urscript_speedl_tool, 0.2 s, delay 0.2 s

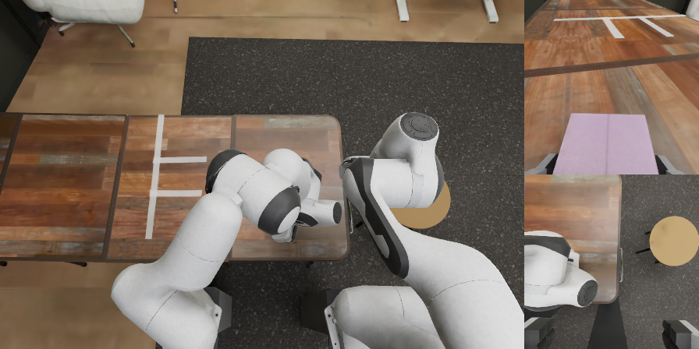R 303 870 323, 1 100 0, 100 -1 1, 78. L 58 1286 335, -68 71 17, 24 0 97, 49. Camera 1314, 1 93 36, 100 -1 0

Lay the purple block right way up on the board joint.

speedl(in_tool([0.000, 0.000, 0.000, 0.00, 0.00, 0.00]), a=5) # right
rq_move(1) # right
speedl(in_tool([0.018, 0.002, -0.046, 0.13, -0.28, 0.12]), a=5) # left
rq_move(1) # left
